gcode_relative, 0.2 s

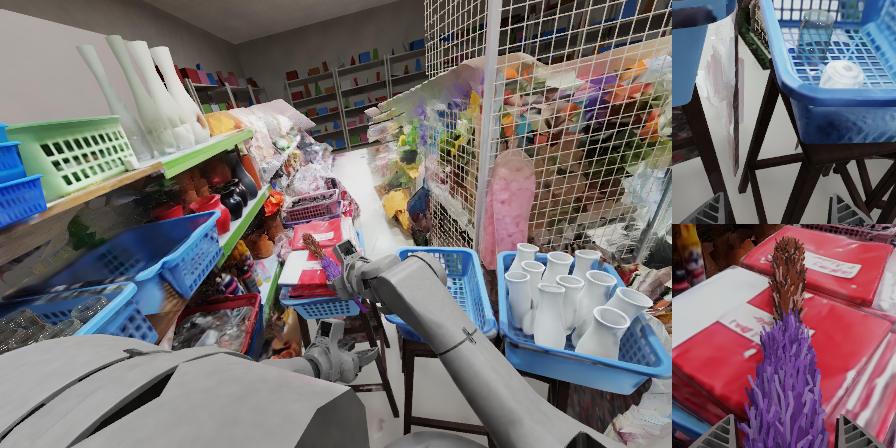R 366 339 977, 57 61 -56, 75 -66 4, 59. L 256 259 828, 73 -14 -67, -10 -99 10, 61. Base. Head 25 30. Camera -131 42 1454, 78 42 -46, 37 -91 -21

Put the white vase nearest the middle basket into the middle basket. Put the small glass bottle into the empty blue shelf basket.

T1 G91 G1 X-7.1 Y-7.1 Z23.9 A2.8 B-2.4 C1.5 S60.3
